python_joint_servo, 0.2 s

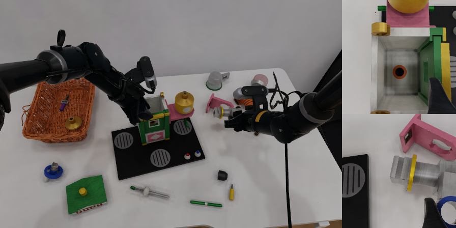R joints 5 120 -42 -14 -29 14, 408 -246 111, 64 18 -74, 13 -98 -12, 28. L joints -24 129 -96 -33 48 75, 417 16 174, 8 -49 -87, -99 -15 -1, 25. Camera 8 -5 695, 60 -7 -80, -11 -99 0
right.servo_j([0.090, 2.087, -0.727, -0.241, -0.499, 0.243])
right.gripper.move(0.028)
left.servo_j([-0.419, 2.254, -1.678, -0.583, 0.830, 1.313])
left.gripper.move(0.025)

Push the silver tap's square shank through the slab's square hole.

right.servo_j([0.111, 2.056, -0.738, -0.087, -0.352, 0.285])
right.gripper.move(0.000)
left.servo_j([-0.475, 2.223, -1.690, -0.385, 0.891, 1.275])
